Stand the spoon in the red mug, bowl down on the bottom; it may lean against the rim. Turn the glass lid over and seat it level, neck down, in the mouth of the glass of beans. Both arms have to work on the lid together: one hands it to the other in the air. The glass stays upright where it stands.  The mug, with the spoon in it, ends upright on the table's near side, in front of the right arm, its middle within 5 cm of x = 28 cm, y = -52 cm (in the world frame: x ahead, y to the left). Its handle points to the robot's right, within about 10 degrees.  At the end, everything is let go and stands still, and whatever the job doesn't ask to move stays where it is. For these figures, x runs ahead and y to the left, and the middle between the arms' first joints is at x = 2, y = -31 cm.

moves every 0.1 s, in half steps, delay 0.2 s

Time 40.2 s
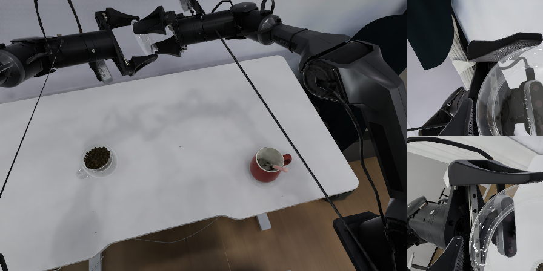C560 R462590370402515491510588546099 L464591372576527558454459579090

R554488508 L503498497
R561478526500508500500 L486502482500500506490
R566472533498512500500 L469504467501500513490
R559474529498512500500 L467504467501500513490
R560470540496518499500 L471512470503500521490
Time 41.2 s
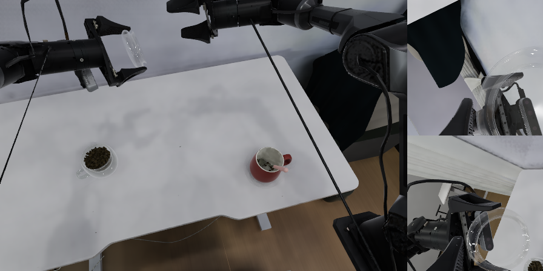C560 R482582378401516502516590541099 L458594364571539559461452578090

R507502512 L465548458508502551490
R507500512 L467548459508504551490
R507500512 L469548459507504553490
R506498510 L471548460507506553490
R504500507 L469546459507508553490
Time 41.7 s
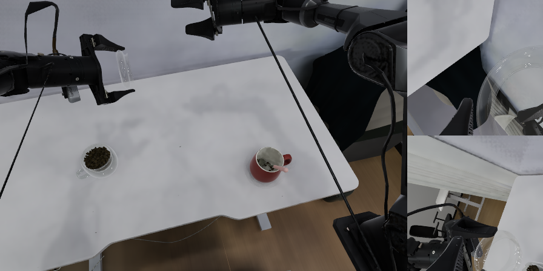C560 R483582380402517505517590540099 L451602356556557561479439576090

R503500503 L469544459507510553490
L467544459507512553490
L469544459507514553490
L467544461507514553490
L467542461505516553490
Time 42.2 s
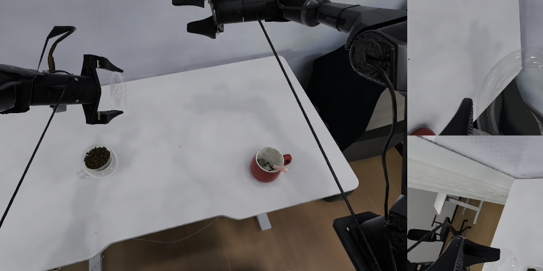C560 R484582381402517507518590540099 L446611347538571560506434575090

L467540461506518551490
L469540461504518550490
L468540463503520552490
L468538463503522552490
L466536462504524550490
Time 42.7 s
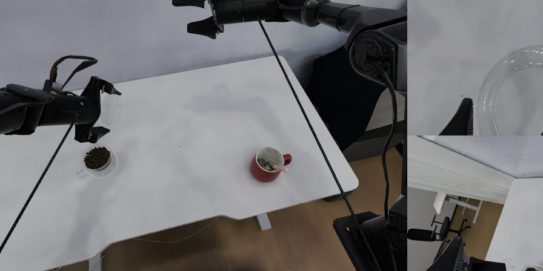C560 R484582381402517507519590540099 L440619339520579558535439571090

L466536464504524550490
L468534465502524550490
L468534465502526550490
L468534465500528549490
L470534465498530549490
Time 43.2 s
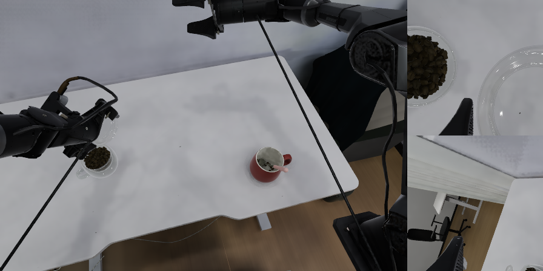C560 R484582381402517507519590540099 L434627331503582557562454563090

L470536465498530549490
L470538465495528544490
L473536468497524536490
L478530474496522532490
L486520484498516522490
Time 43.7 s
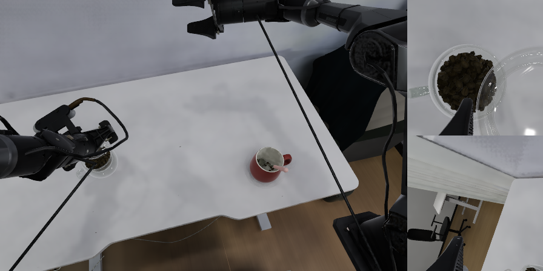C560 R484582381402517507519590540099 L429634324490582556583476550090

L489516487497512518490
L491516487498512516490
L489516485497514518490
L490518483497514518490
L489516485497514518490
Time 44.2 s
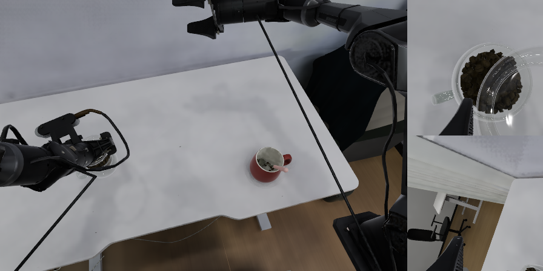C560 R484582381402517507519590540099 L426637321485582555590488543090

L491516485498514516490
L493512488498512514490
L494510492498508510490
L495506495498506508490
L497506495499504506490
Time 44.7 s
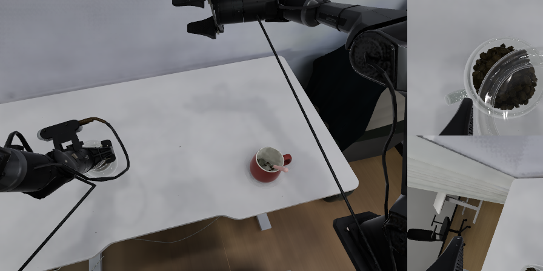C560 R484582381402517507519590540099 L425640318482582555593495537090

L497504495
L497504497
L499504498
L499504496
hold
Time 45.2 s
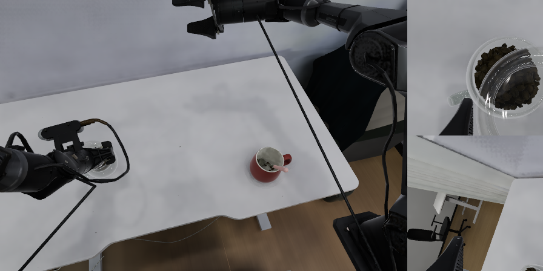C560 R484582381402517507519590540099 L425640318482581555594498535090

hold
hold
hold
L488516522
L477534544
L467544564
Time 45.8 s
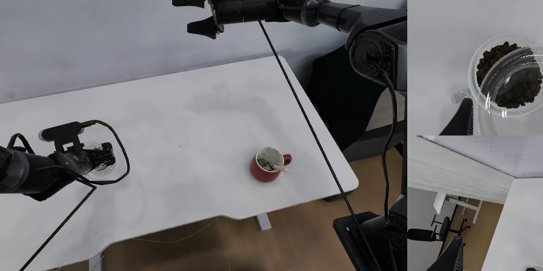C560 R484582381402517507519590540099 L425641318481582555594499534090

L474526553
L483522533
L491524520
L494532515
L494532515
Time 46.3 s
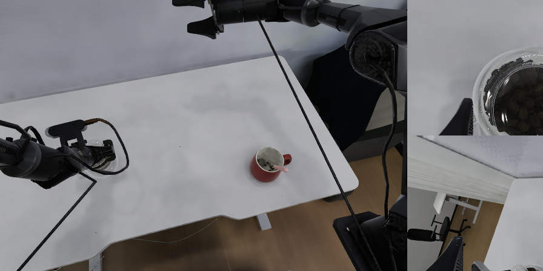C560 R484582381402517507519590540099 L421649324481583553594499534090

L492518515506498500490
L494508509
L494500507
L496496507
L494496507
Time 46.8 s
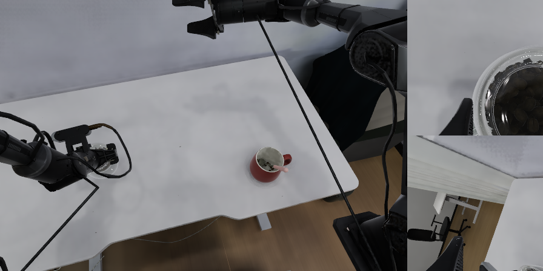C560 R484582381402517507519590540099 L421655325481582554594499534090

L494496507
L496496507502498499514
L497496505502498500511
L499498506500500500509
L499498504
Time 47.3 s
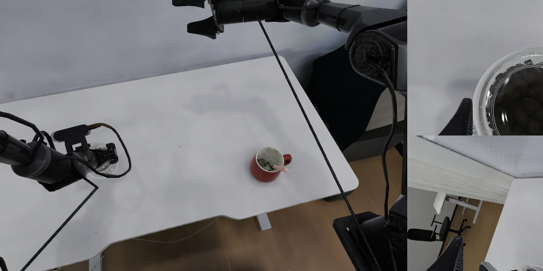C560 R484582381402517507519590540099 L420655325481582555594498534095

hold
hold
L502472492
L505440489
L507420479
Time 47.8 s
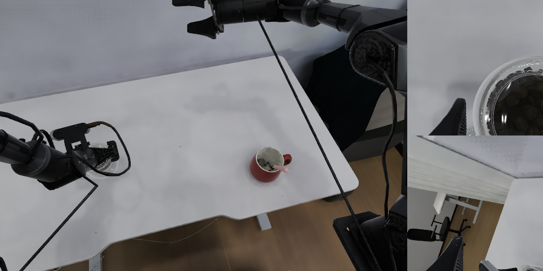C560 R484582381402517507519590540099 L420654326481581555594498534099

L510420468
L517428459
L522432456
L521438458
L521444458
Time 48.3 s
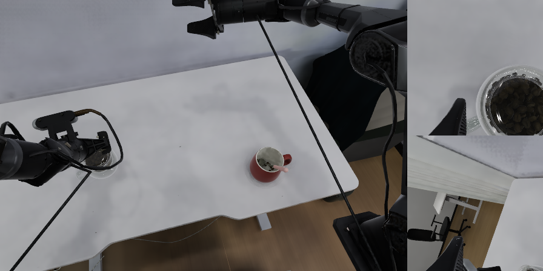C560 R484582381402517507519590540099 L420637324480580556594498535099

L516468469
L514488479
L512502486
L513504491
L513504491
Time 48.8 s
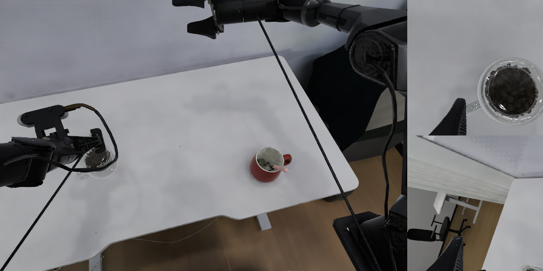C560 R484582381402517507519590540099 L421628319480580556593499535099

L513504491
L510502494
L505502497
hold
hold
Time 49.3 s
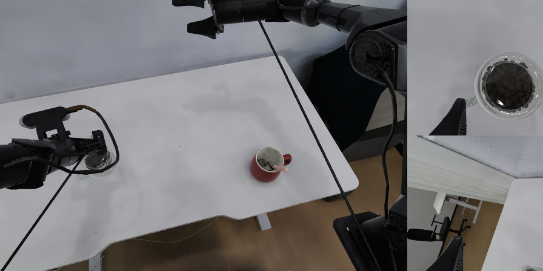C560 R484582381402517507519590540099 L423628318481581555594498534099

hold
hold
hold
hold
hold
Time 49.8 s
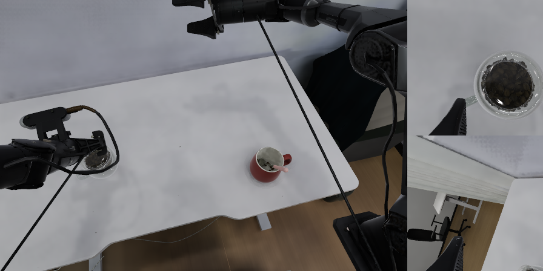C560 R484582381402517507519590540099 L423628318481581555594498534099

hold
hold
hold
hold
hold
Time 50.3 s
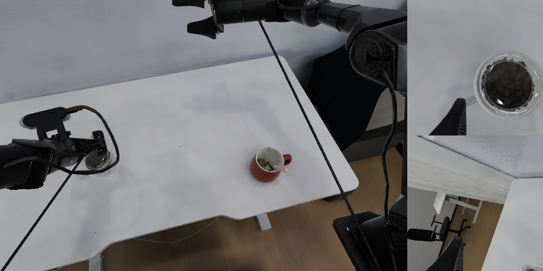C560 R484582381402517507519590540099 L423628318481581555594498534099

hold
hold
hold
hold
hold
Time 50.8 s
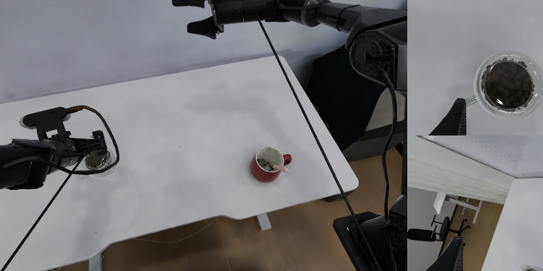C560 R484582381402517507519590540099 L423628318481581555594498534099

done
